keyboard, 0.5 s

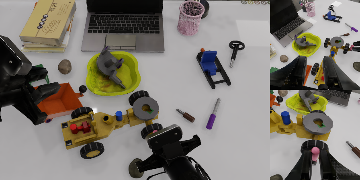R 60 654 297, -30 49 82, 91 -10 39, 11. L -176 440 321, 54 57 62, 66 16 -73, 24. Camera 726, 0 83 56, 100 0 0

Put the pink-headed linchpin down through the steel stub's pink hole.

R> a2 f6 s1 e12 j1 x11 L> x1
